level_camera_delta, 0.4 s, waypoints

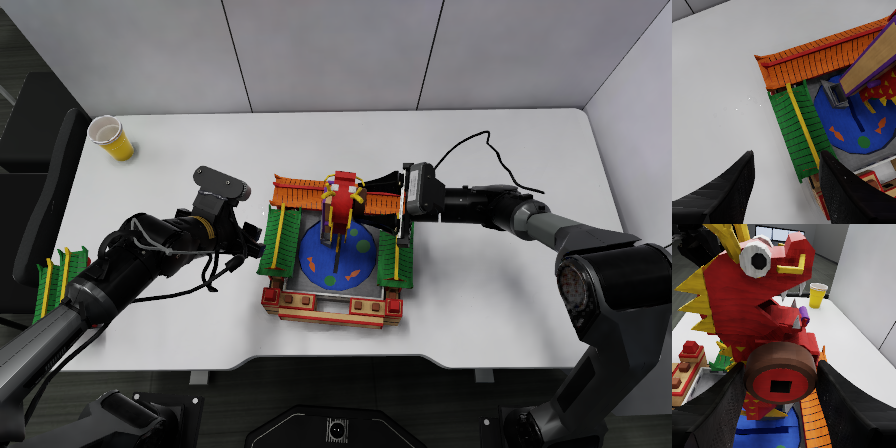R 36 658 346, -97 20 14, 12 -11 99, 51. L -167 648 296, 23 85 48, 90 0 -43, 48. Camera 852, -2 91 42, 100 2 0

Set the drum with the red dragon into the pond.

R502503504499500502459 L500500500500500500501
